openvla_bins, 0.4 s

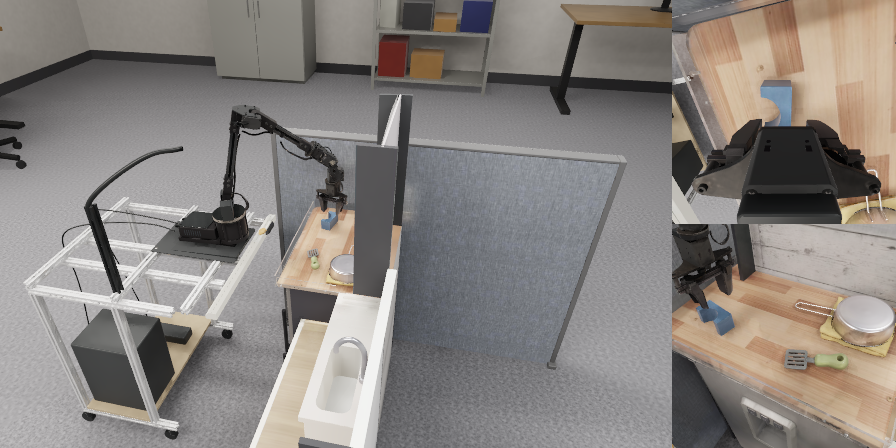R -14 -46 1449, 0 84 55, 91 23 -35, 38. Camera 821, 0 -84 -55

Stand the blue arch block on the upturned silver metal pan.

128 129 132 128 130 129 199
